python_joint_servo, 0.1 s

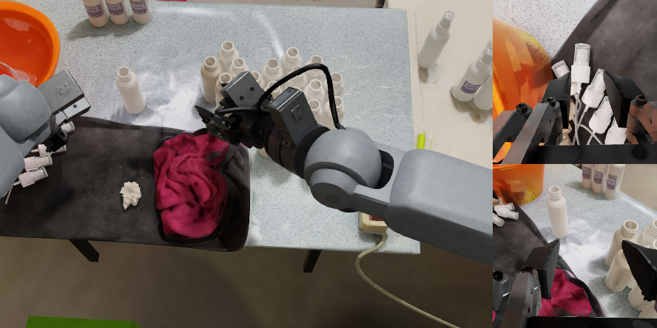R joints 36 64 -66 100 107 -24 25, 574 173 180, 55 66 -51, 76 -65 -1, 58. L joints 92 58 -27 -95 -90 22 20, 544 448 73, 37 13 -92, -67 -65 -36, 32. Camera 107 68 1041, 39 4 -92, 11 -99 0
right.servo_j([0.629, 1.109, -1.156, 1.753, 1.869, -0.413, 0.435])
right.gripper.move(0.058)
left.servo_j([1.610, 1.008, -0.463, -1.663, -1.568, 0.381, 0.345])
left.gripper.move(0.032)

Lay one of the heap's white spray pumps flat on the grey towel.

right.servo_j([0.633, 1.091, -1.153, 1.773, 1.877, -0.407, 0.464])
left.servo_j([1.624, 1.022, -0.462, -1.648, -1.563, 0.386, 0.344])
